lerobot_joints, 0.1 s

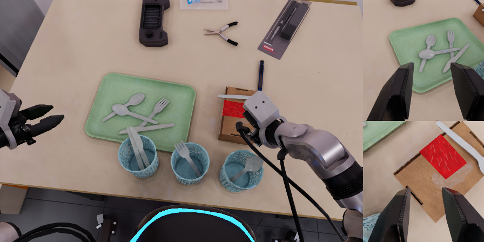R joints -76 -71 51 -8 82 60 6, 335 -118 115, 45 41 -79, 71 -70 4, 34. L joints -8 77 33 18 -41 40 -70, 283 328 178, 71 -51 -48, -51 -85 15, 40. Camera 96 15 669, 38 5 -92, 12 -99 0
{"right_j1.pos": -75.6, "right_j2.pos": -71.1, "right_j3.pos": 51.2, "right_j4.pos": -7.9, "right_j5.pos": 82.0, "right_j6.pos": 60.3, "right_j7.pos": 6.2, "right_grip.pos": 41, "left_j1.pos": -8.1, "left_j2.pos": 76.8, "left_j3.pos": 32.5, "left_j4.pos": 18.5, "left_j5.pos": -41.2, "left_j6.pos": 39.7, "left_j7.pos": -70.1, "left_grip.pos": 49}

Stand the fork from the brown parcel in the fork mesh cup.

{"right_j1.pos": -67.6, "right_j2.pos": -73.8, "right_j3.pos": 46.5, "right_j4.pos": -6.7, "right_j5.pos": 89.7, "right_j6.pos": 51.6, "right_j7.pos": 1.5, "right_grip.pos": 41, "left_j1.pos": -8.1, "left_j2.pos": 76.8, "left_j3.pos": 32.5, "left_j4.pos": 18.5, "left_j5.pos": -41.2, "left_j6.pos": 39.7, "left_j7.pos": -70.1, "left_grip.pos": 49}
